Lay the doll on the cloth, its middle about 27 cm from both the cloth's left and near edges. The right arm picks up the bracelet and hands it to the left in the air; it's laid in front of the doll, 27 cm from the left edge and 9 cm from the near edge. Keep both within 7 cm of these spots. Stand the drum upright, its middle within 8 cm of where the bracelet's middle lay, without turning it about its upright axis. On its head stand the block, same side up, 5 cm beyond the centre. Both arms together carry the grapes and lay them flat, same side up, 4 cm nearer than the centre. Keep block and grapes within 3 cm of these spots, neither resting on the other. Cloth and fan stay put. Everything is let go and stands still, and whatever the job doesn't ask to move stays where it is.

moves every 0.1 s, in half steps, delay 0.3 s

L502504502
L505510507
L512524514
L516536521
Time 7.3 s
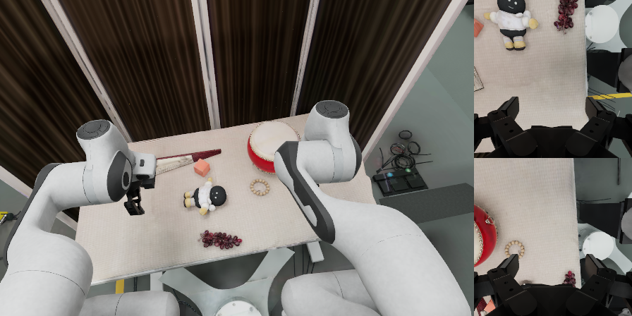C556 R546700358498600500506500400085e557615240 L422700346502600498509498400085e432615229

L521548530
L524552535
L525556537
L525558537
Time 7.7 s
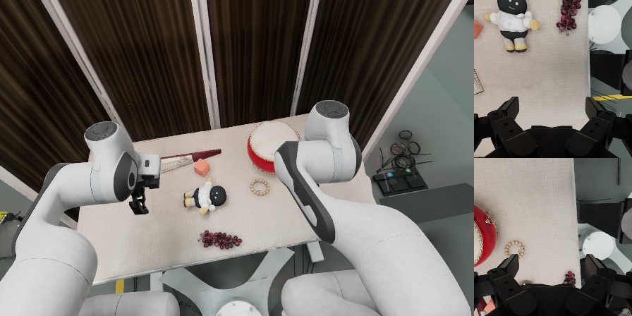C556 R546700358498600500506500400085e557615240 L424705349502600498509498400085e431613234

L525558537502498500500
L526558535
L528556536
L526556535
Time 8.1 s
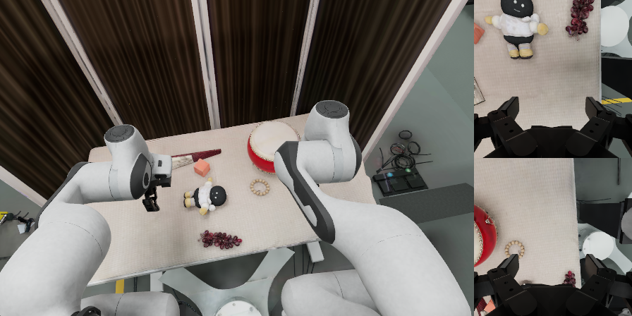C556 R546700358498600500506500400085e557615240 L429717356502600498509498400085e431609246

L525554539502500502500
L525556537
L525556537
L523556537
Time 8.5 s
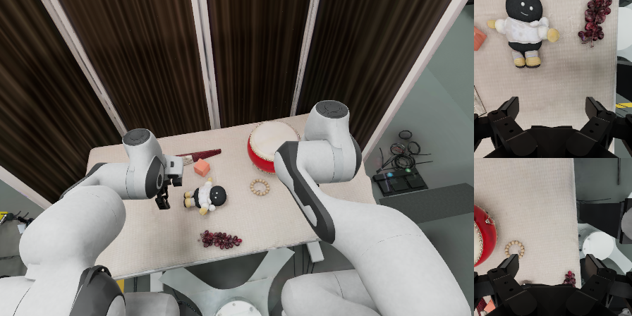C556 R546700358498600500506500400085e557615240 L434728363501600499510499400085e431607260

L523556539
L524554535
L514534523
L513528519
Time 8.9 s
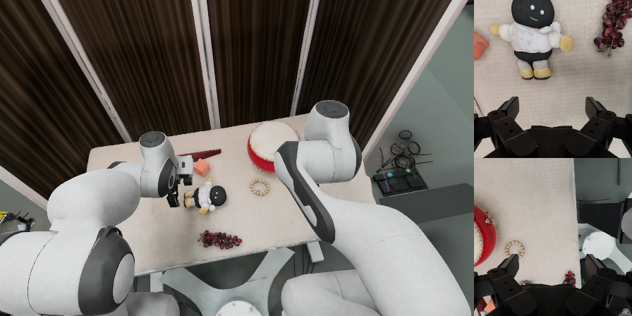C556 R546700358498600500506500400085e557615240 L439740370501600499510499400085e431608275

L511526518
L514534521
L511528516
L508516514
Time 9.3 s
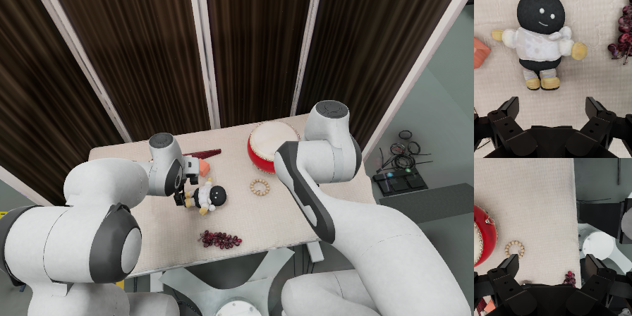C556 R546700358498600500506500400085e557615240 L442747374501600499510499400085e431610285

L506512511
L508516512
L508518510
L506514509
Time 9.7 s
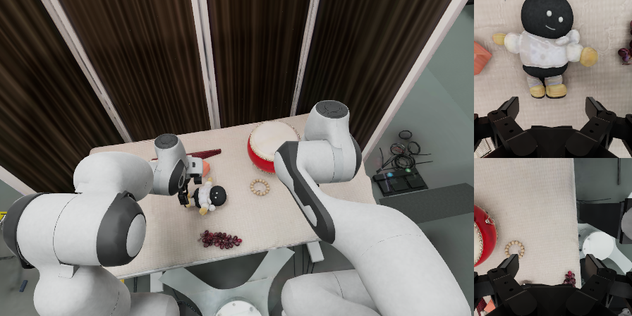C556 R546700358498600500506500400085e557615240 L444752377501600499510499400085e431612291

L505508505
L503510507
L505510507
L505510507
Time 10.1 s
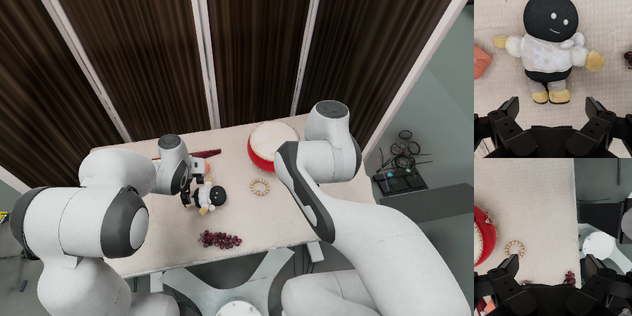C556 R546700358498600500506500400085e557615240 L445754379501600499510499400085e431613295

L503506505
hold
hold
hold
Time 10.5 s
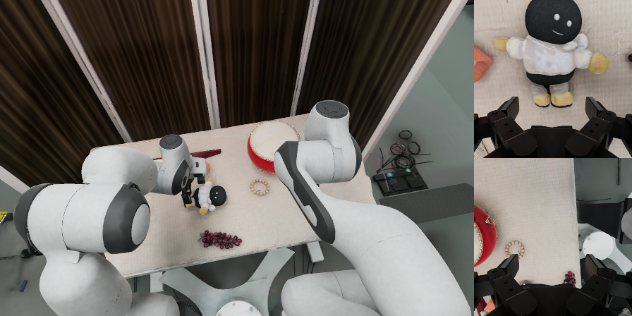C556 R546700358498600500506500400085e557615240 L446756380501600499510499400085e431614297

L500512502502500502500
L501524504
L503544505
L501550504
L499534504
L500526502
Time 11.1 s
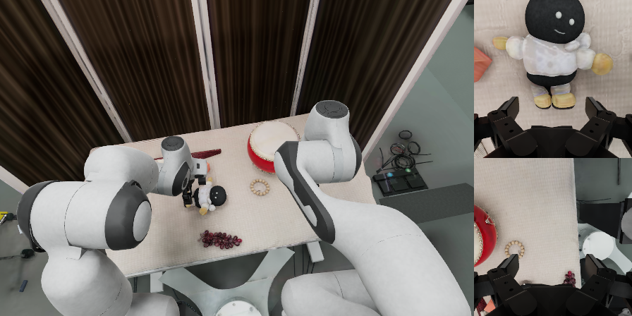C556 R546700358498600500506500400085e557615240 L446759380499600500510500400085e432615299

L502522502
L502528500
L502526502
L500514502
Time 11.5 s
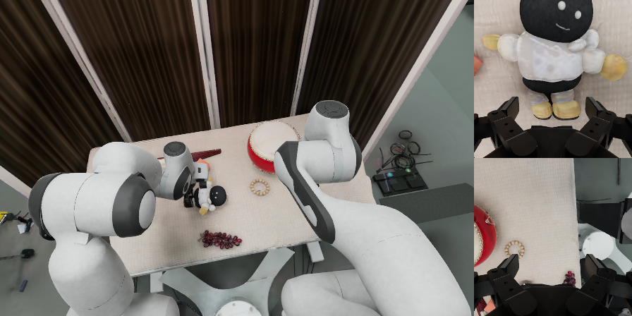C556 R546700358498600500506500400085e557615240 L446766380500600500510500400085e432618305

L500512502
L500514502
L502518502
L502516502
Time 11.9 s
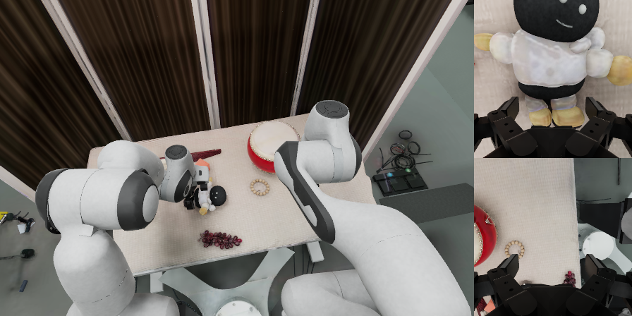C556 R546700358498600500506500400085e557615240 L446770380500600500510500400085e432620308

L500508500500498500460
L500504500500498500460
L500500500500500500460
L500500500500500500460
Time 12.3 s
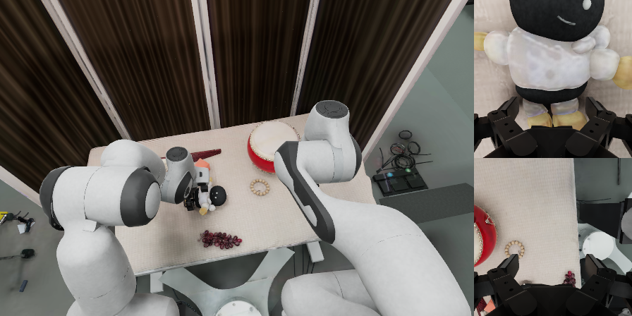C556 R546700358498600500506500400085e557615240 L446773380500600500510500400084e432621311

L500502500500500500460
L500502498500500500460
L500502498500500500460
L500502498500500500460
